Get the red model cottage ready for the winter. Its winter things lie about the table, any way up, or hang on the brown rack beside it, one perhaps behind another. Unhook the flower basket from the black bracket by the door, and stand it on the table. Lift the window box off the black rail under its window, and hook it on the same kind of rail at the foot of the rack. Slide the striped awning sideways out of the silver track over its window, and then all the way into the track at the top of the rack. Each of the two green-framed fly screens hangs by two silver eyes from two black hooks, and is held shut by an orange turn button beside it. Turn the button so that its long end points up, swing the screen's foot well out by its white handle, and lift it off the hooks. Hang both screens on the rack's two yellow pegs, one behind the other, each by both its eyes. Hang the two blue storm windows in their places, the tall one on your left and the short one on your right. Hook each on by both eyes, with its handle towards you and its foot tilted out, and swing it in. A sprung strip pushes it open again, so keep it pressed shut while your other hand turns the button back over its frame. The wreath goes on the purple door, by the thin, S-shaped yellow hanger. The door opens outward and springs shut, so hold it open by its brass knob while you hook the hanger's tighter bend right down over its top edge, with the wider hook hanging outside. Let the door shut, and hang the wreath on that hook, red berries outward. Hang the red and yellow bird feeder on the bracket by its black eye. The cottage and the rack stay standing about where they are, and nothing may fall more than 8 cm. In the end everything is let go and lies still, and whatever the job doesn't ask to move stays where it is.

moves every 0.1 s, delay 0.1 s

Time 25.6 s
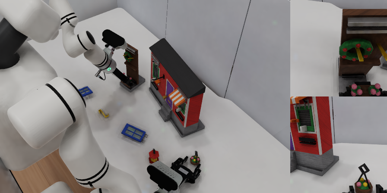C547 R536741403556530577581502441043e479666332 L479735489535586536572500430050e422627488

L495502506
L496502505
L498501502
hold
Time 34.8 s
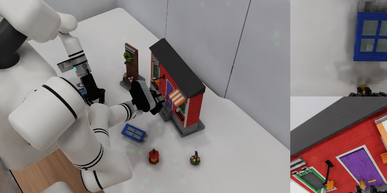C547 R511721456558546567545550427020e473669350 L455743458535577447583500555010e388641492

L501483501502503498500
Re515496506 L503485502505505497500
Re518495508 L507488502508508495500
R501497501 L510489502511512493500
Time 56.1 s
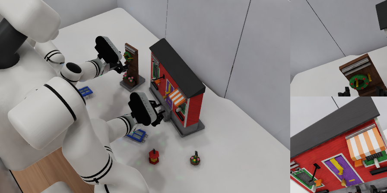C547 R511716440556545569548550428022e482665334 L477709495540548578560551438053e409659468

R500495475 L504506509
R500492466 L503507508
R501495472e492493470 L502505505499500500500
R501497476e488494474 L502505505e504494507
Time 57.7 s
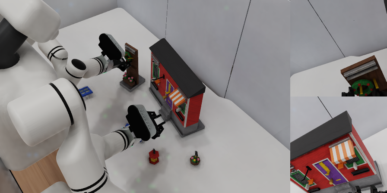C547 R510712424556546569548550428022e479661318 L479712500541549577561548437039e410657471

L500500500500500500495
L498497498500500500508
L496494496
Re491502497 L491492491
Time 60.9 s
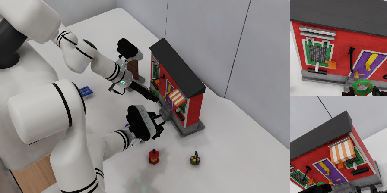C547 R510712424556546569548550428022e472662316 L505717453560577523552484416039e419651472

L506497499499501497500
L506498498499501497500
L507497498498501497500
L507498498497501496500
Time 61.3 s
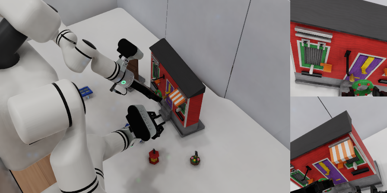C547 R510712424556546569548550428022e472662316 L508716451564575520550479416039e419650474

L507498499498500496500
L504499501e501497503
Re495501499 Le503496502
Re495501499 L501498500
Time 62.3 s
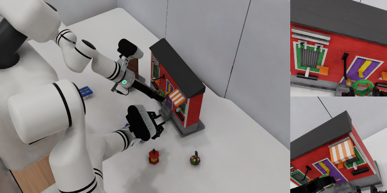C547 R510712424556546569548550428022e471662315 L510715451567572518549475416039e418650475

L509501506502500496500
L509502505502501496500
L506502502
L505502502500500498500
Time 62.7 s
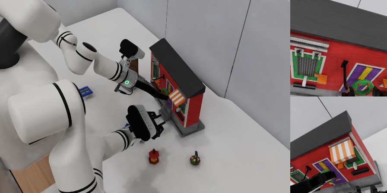C547 R510712424556546569548550428022e471662315 L513716453571568518547475415039e417650475

L506503503500500497500
L504504502
L502505500e503498500
L501506499e504498500
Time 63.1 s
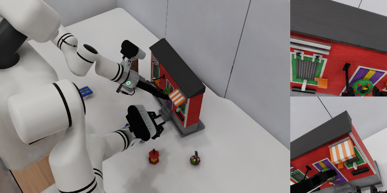C547 R510712424556546569548550428022e471662315 L515717454572567519546474415039e417651474

L501504499
hold
hold
hold
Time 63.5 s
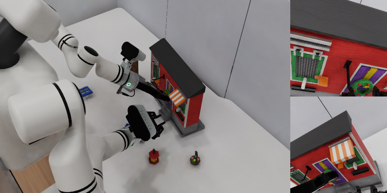C547 R510712424556546569548550428022e471662315 L515718454572567519546474415039e417650474

hold
L501500500500500499515
L500500500500500500515
L499501500500500500509
hold
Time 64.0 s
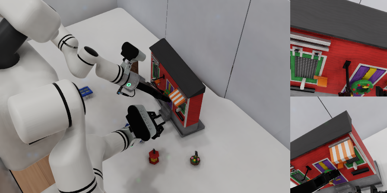C547 R510712424556546569548550428022e471662315 L515718454573566518546474415052e417650474

hold
hold
hold
L495495498
L489490497
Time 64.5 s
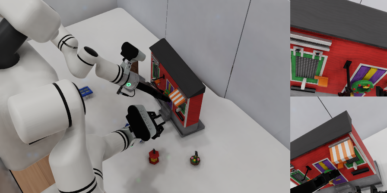C547 R510712424556546569548550428022e471662315 L515718454573566518546473415053e416651475

L482493503499498498500
L477498509497495495500
L470505515493492492500
L467509517491490490500
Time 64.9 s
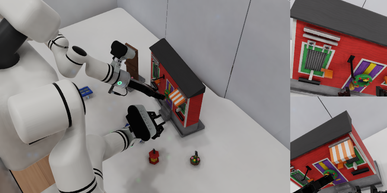C547 R510712424556546569548550428022e471662315 L508715454576562519547467419053e409653476

L477508512495494495500
L479506510495494494494
L477502512491491489494
L470508515490489490488
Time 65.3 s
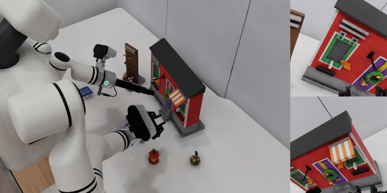C547 R510712424556546569548550428022e471662315 L497717460582553522551449431048e390659474

L473505515491489490488
L479502512490489490488
L483500509490489490488
L490496507490490490488
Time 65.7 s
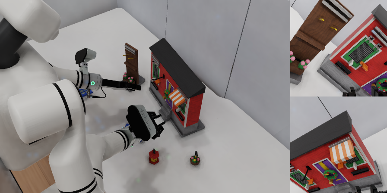C547 R510712424556546569548550428022e471662315 L489718464585545527552433447033e376662468

L495495506490490490488
L502492505489490489488
L507492503488490490490
L514493503488491490495
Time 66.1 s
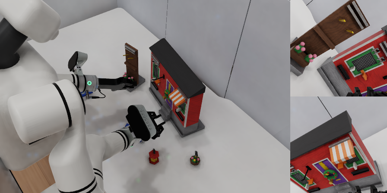C547 R510712424556546569548550428022e471662315 L489715466587537533547418468016e373664461

L519494503487492490500
L523496504487493490500
L524498504488495491500
L517500503493498494500e518501505
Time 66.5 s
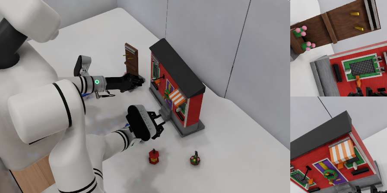C547 R510712424556546569548550428022e471662315 L496714467588531536536407491013e378666457

L513501503494499495500e517499509
L512502504494498496500
L511503504495498496500
L509502503496499496500
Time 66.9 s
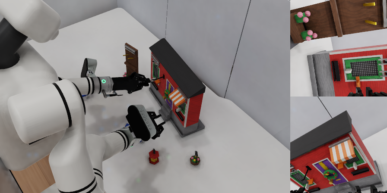C547 R510712424556546569548550428022e471662315 L502715468589529535530405503013e384667459

L507501503497500498500e511498508
L507501503497500498500e512497509
L507502504497499497500
L506503504497499498500
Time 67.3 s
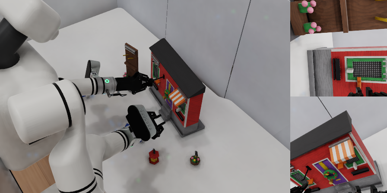C547 R510712424556546569548550428022e471662315 L504716469590527535525404509013e388666460

L506501502
L503500502
Le504498504
Le504498504
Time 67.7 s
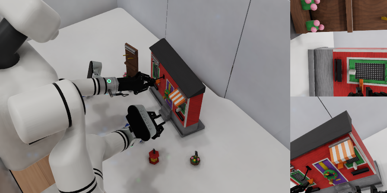C547 R510712424556546569548550428022e471662315 L506717470590527534524404512013e390666461

hold
hold
hold
L504501503
L508502504
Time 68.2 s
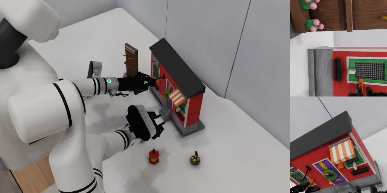C547 R510712424556546569548550428022e471662315 L506717470590527534524404511013e391666461

L510503503
L511503502499501499500
L507501501e512497505
L503499500506502502495e509496506
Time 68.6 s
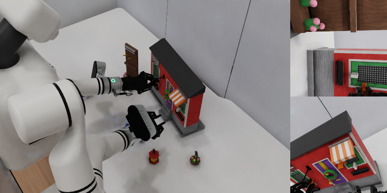C547 R510712424556546569548550428022e471662315 L509718472590526534524404512013e395665462

L501499500511503504495
L501499500521506508500
L500500499531509511500
L500500499537511514500
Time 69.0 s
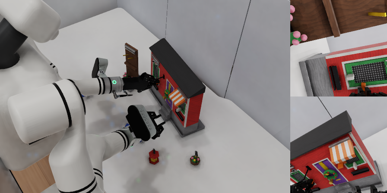C547 R510712424556546569548550428022e471662315 L510718472590526534533406486007e397664464

L501500500542512516500e513493510
L501500500542512516500e516492511
L501500500543513516500
L500500500541512515500
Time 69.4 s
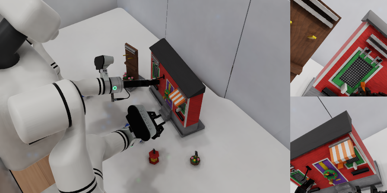C547 R510712424556546569548550428022e471662315 L510718472590526534543444429007e401662466

L500499500541512515500
L500499500534510513500
L500499500526507510500
L501499500517505506500e510495504
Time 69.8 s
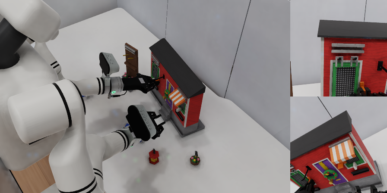C547 R510712424556546569548550428022e471662315 L510718472590526534534505406006e405660469

L501500500510503503500e509495503
L501499500505502502500
hold
L501499500500500500507
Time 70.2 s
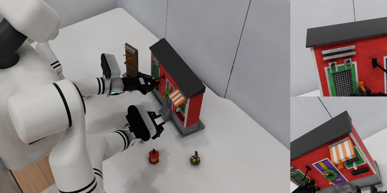C547 R510712424556546569548550428022e471662315 L510718472590526534532513406008e407659469

L501499500501500500507
L501499500501500500505
hold
hold
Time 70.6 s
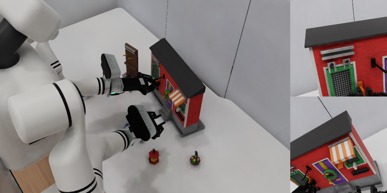C547 R510712424556546569548550428022e471662315 L510718472590526534531514406013e406659469

hold
L497498500
L494498499
L494499499
L494499498
L494498498
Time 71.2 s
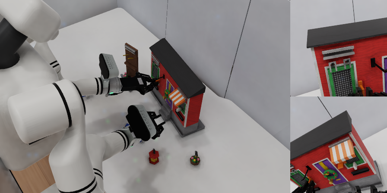C547 R510712424556546569548550428022e471662315 L508717471590526534532514406014e405659470

L493498497
L495498498
L497499499
hold
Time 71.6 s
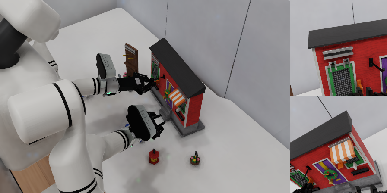C547 R510712424556546569548550428022e471662315 L506717471590526534532514406014e404659471

hold
hold
L495505498498500502500
L490509496497499503500
L484511498493497506507
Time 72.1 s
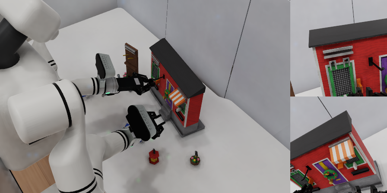C547 R510712424556546569548550428022e471662315 L505717470590527534532513406014e403659471

L482510500491495507507
L488505502493496504500
L494498509492495503500
L496491518489492505500
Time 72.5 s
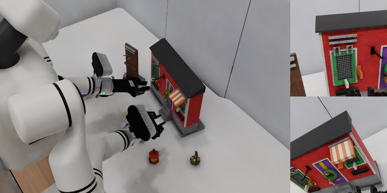C547 R510712424556546569548550428022e471662315 L499720471585539536537505407020e400658474

L499493516492493504500
L503499508496497503500
L503504505498499503500
L503501505499499502500
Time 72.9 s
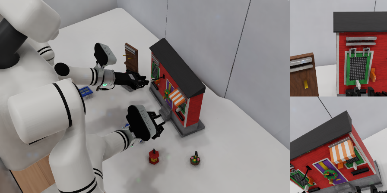C547 R510712424556546569548550428022e471662315 L499719475580546538543500410020e400655478

L501501502
hold
hold
hold
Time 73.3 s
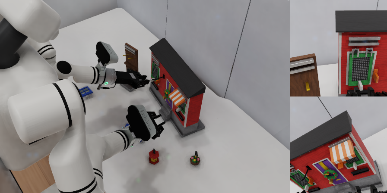C547 R510712424556546569548550428022e471662315 L499719476580547538543500410020e401655478

L504501500499497500500
L506503501499494500500
L509504502500495500500
L510506503500496500500
L511506505
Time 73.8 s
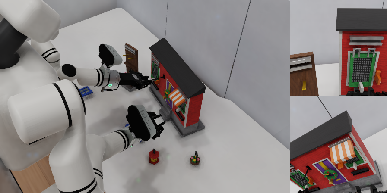C547 R510712424556546569548550428022e471662315 L501721477577547543549500413020e404656475

L511506503
L506503503500500500495
L502501500500500500495
L501501499500500500495
